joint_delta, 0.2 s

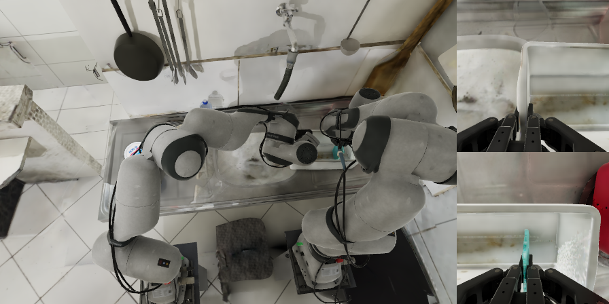R joints -14 5 -12 -145 -8 148 -13, 402 -514 103, -6 -7 -100, -12 -99 8, 7. L joints -20 44 -46 -104 80 134 -106, 401 -282 100, 46 -13 -88, -13 -99 8, 14. Camera -104 36 1135, 47 -3 -88, -11 -99 -2

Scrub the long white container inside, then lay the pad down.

R506506474488378530603494 L501501498498496499505486
